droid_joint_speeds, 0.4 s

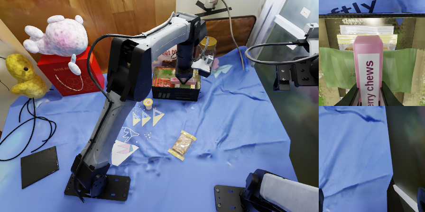R joints -19 68 78 -76 0 -17, 236 -310 237, 38 -13 -92, -6 -99 11, 98. L joints -32 141 135 -79 -1 60, 422 -32 74, 8 -4 -100, -100 4 -9, 20. Camera -76 -2 542, 60 10 -79, 10 -99 -5

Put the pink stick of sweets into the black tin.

[0.00, 0.00, 0.00, 0.00, 0.00, 0.00, 0.00, 0.00, -0.01, -0.03, 0.02, 0.00, 0.00, 0.67]
